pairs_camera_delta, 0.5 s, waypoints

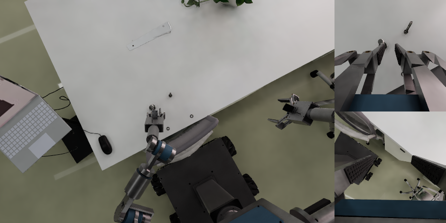R 495 -5 981, -14 -6 99, 46 -89 1, 93. L -56 -4 1126, 1 -36 93, 100 -1 -1, 28. Camera 1205, -1 -15 -99

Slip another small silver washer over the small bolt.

L: position x=-52 y=+54 z=+30 rotation rx=-4.1 ry=-0.7 rz=-3.8 grip=-1
